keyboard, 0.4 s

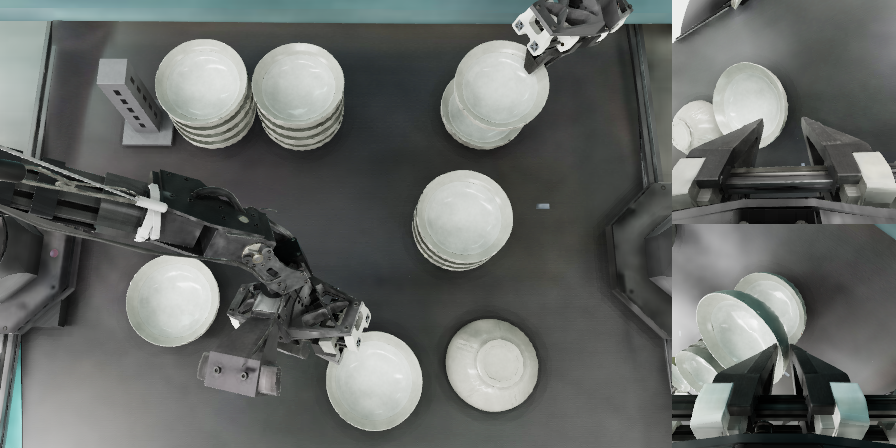R 244 679 395, -34 92 -18, 81 38 44, 10. L -27 716 37, 28 84 -47, -90 40 18, 38. Camera 799, -1 96 26, 100 1 0

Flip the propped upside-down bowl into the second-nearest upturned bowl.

R> a1 f5 w2 k1 j1 x10 L> s2
